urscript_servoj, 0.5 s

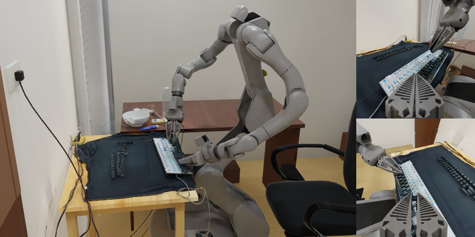R joints -58 -58 -48 -130 28 -51 22, 347 -20 91, 17 55 -82, 95 -32 -1, 14. L joints 114 20 -5 -99 -1 -13 -39, 313 135 43, 63 -63 -47, -71 -71 0, 0. Camera 508 1782 874, -10 -93 -34, -99 11 0
servoj([-1.0078, -1.0162, -0.8406, -2.2775, 0.4920, -0.8935, 0.3817]) # right
rq_move(225) # right
servoj([1.9870, 0.3480, -0.0884, -1.7350, -0.0203, -0.2200, -0.6721]) # left
rq_move(255) # left

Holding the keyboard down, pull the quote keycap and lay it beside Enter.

servoj([-0.9232, -0.9323, -0.8816, -2.0800, 0.4494, -0.7806, 0.4590]) # right
rq_move(239) # right
